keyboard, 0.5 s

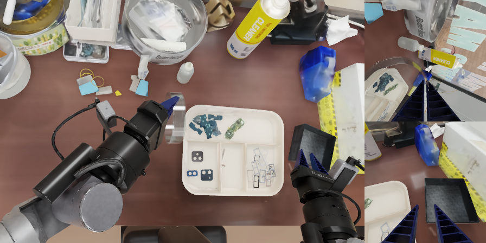R 469 638 13, 25 57 78, 95 0 -31, 31. L 101 566 127, 55 43 72, 2 -87 50, 6. Camera 720, 20 97 14, 98 -20 0

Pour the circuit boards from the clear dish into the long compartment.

L> a26 r2 s8 j10 x6
